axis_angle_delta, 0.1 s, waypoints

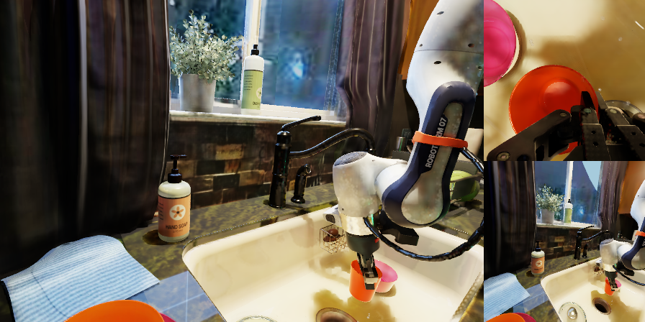R 390 15 99, -13 -28 -95, -71 69 -11, 6. Camera 107 596 509, 84 -51 -20, -51 -86 7

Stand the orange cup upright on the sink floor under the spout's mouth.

position: 2.1 -1.3 0.0; rotation: -0.08 0.19 0.98 9.1; gripper: 0.0
